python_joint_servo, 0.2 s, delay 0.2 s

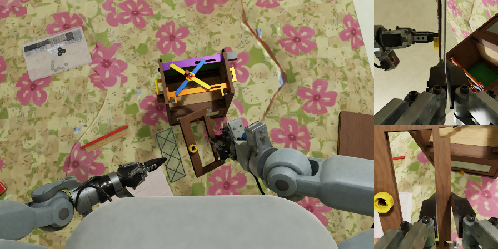R joints -24 26 -63 127 83 -12 35, 309 -72 247, 42 44 -79, 45 -86 -24, 17. L joints 38 -18 68 -110 88 24 -26, 245 65 282, 43 -86 -26, 42 45 -79, 3. Camera 97 6 1200, 26 0 -97, -2 -100 0
right.servo_j([-0.413, 0.457, -1.095, 2.219, 1.451, -0.216, 0.618])
right.gripper.move(0.017)
left.servo_j([0.663, -0.317, 1.178, -1.915, 1.542, 0.427, -0.450])
left.gripper.move(0.003)

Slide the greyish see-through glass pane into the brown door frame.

right.servo_j([-0.426, 0.467, -1.092, 2.226, 1.457, -0.187, 0.628])
right.gripper.move(0.000)
left.servo_j([0.712, -0.315, 1.121, -1.915, 1.554, 0.412, -0.450])
left.gripper.move(0.000)
